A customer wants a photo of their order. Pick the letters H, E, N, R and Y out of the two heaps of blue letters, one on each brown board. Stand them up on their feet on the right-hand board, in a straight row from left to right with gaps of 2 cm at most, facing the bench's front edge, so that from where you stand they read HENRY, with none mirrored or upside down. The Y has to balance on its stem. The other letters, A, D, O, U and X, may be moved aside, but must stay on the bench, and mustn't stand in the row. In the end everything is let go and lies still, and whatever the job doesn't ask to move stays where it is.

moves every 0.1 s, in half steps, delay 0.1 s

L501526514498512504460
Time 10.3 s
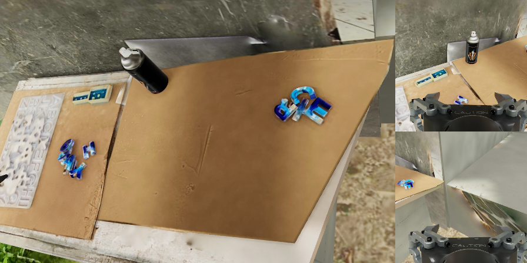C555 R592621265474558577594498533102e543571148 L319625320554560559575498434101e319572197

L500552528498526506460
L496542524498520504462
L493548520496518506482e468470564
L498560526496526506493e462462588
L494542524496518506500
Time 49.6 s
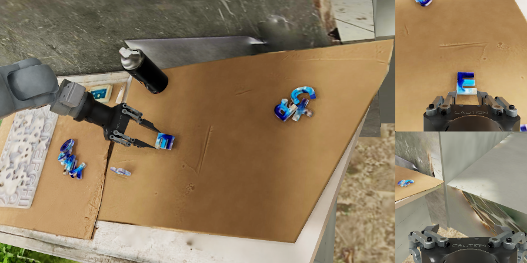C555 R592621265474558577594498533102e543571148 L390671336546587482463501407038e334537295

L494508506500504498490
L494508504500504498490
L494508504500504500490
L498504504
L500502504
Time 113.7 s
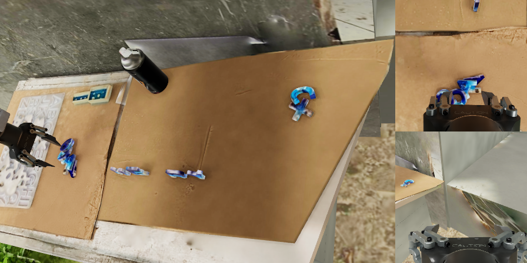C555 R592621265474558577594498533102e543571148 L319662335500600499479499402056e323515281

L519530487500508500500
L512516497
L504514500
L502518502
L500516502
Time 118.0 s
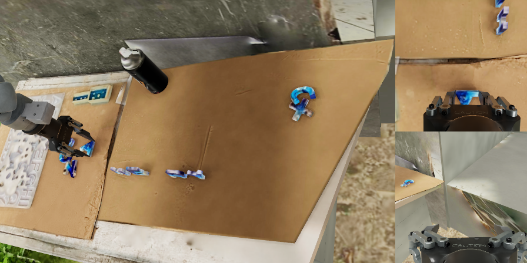C555 R592621265474558577594498533102e543571148 L336674341500600500479500402043e330524291

hold
hold
hold
hold
L502500500500498500514
L502500500500498500514
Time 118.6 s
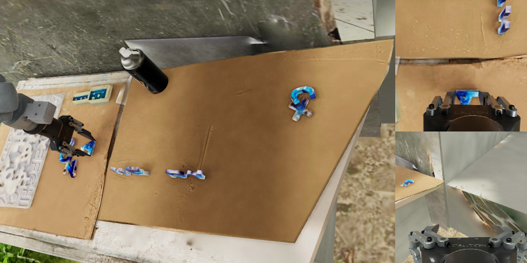C555 R592621265474558577594498533102e543571148 L336674342500600500479500402044e331524291

L500500500500500500510
hold
hold
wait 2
L500482500
L500466500
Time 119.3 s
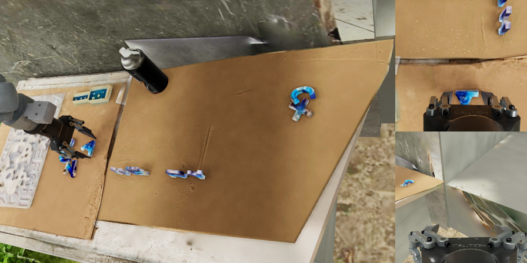C555 R592621265474558577594498533102e543571148 L337674342500600500479500402055e330524290

L494462494504488494500
L491468483509478489500
L488484473513470485500
L492496471513468481500e433516412
L492502467513468481500e436528406
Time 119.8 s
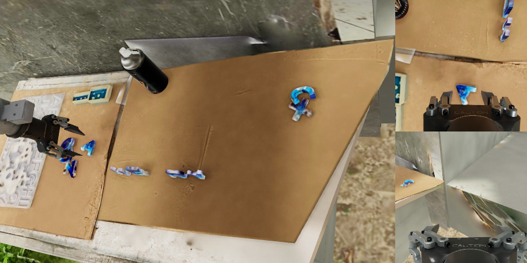C555 R592621265474558577594498533102e543571148 L335666340508599509496509400055e320521278

L491498477515468481500
L495496478515470481500
L492498475515468481500
L492500471515468481500
L492500471515468481500
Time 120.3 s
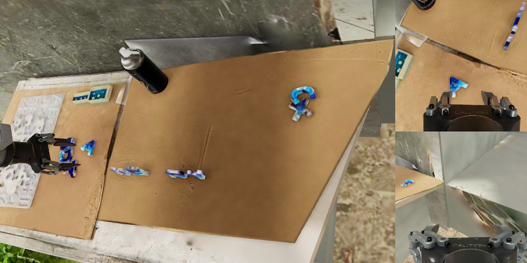C555 R592621265474558577594498533102e543571148 L332666334520594527527521406055e307529252

L494500474515468481500
L493498480515468481500e494546403
L493496482515470481500e501532416
L491496477515470481500
L492498475515468481500
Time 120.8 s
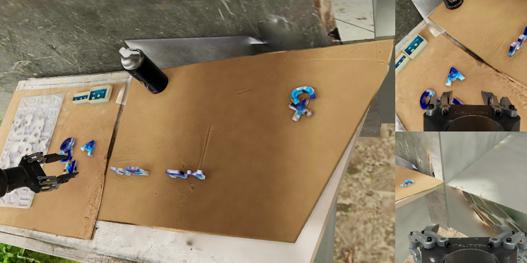C555 R592621265474558577594498533102e543571148 L330665328524585546556526421055e304542225

L492500475515468481500
L491498477515468481500
L490500475515468481500
L491498477517470481500e522524437
L492500475515470481500e524524443
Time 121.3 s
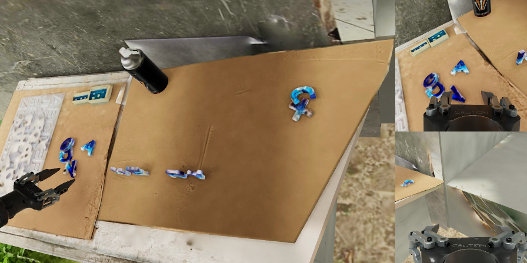C555 R592621265474558577594498533102e543571148 L327665322522573565580525445055e309551205

L492504473513468481500
L492502473515468481500
L492500475515470481500
L489502477513470481500
L495502486509482489500
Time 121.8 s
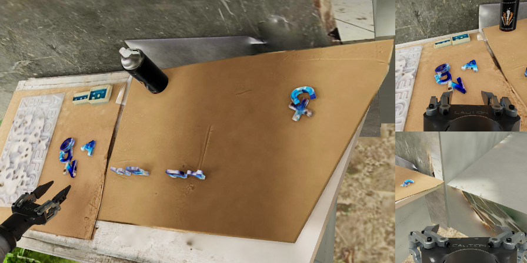C555 R592621265474558577594498533102e543571148 L323665316512560579595516473055e317559190

L497504488509484491500
L495500492509482489500
L495508484507482488500
L495502490506488492500
L495506492507486490500
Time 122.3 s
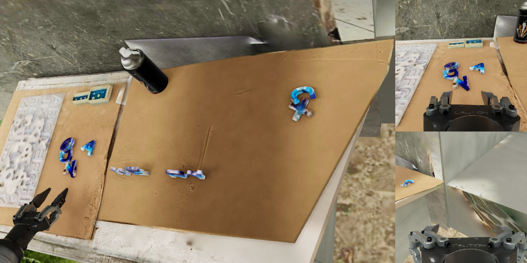C555 R592621265474558577594498533102e543571148 L322665314505553585599508489055e323565183

L490508493509480489500
L491512491511478487500
L496508494505488492500
L498506496
hold
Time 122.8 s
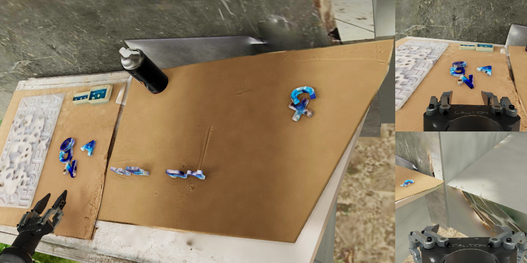C555 R592621265474558577594498533102e543571148 L320666312498547588600501502055e329570179

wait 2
L499512522
L499522542
L499522548
L498524536
L498520528
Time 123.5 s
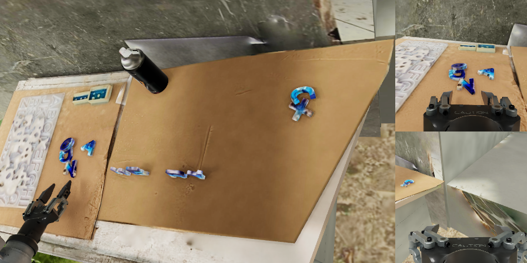C555 R592621265474558577594498533102e543571148 L320669320498547588600500502055e328575185

L499514514
L499512512
L501514514
L501510516
L501510512
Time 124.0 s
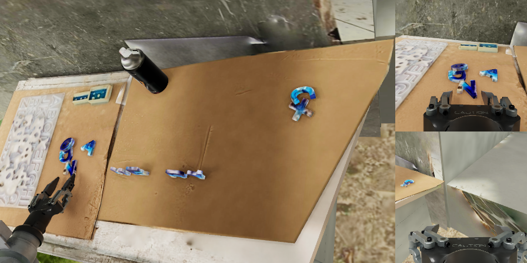C555 R592621265474558577594498533102e543571148 L319672325498547588600500503055e328579189

L501510510
L501510510
L501510510
L501508508
L502506504
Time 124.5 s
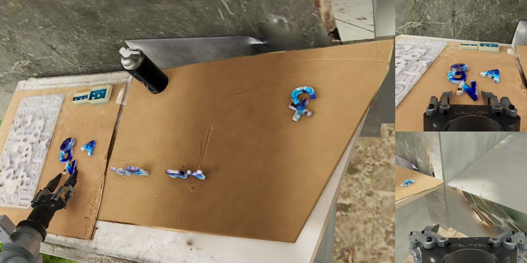C555 R592621265474558577594498533102e543571148 L319673328497547588600500503055e328581191

L502506500
L502504500
hold
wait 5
L502502498500500498475
L502502498500500498475
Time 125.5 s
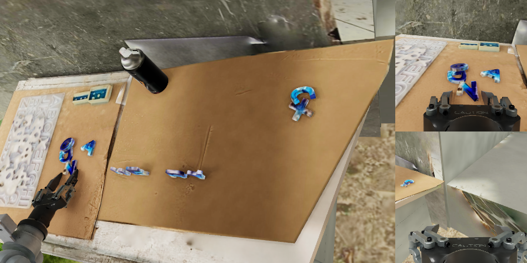C555 R592621265474558577594498533102e543571148 L320674329498547588600500502052e328582192

L498502498500500500483
L498502498498500500492
L498502498498500500492
L498502498500500500492
L500474498500502502490
